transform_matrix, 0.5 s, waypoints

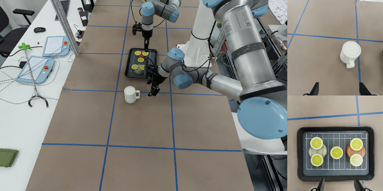R 386 107 167, 0 0 -100, -7 -100 0, 68. L 366 501 177, 42 4 -91, 8 -100 0, 87. Camera 374 1111 1008, 2 -56 -83, -100 -3 0
right matrix: 0.998 -0.067 0.003 0.386 -0.067 -0.998 -0.004 0.107 0.004 0.004 -1.000 0.167; gripper: 0.068
left matrix: 0.904 0.081 0.420 0.366 0.073 -0.997 0.035 0.501 0.421 -0.001 -0.907 0.177; gripper: 0.087

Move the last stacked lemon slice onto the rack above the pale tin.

done
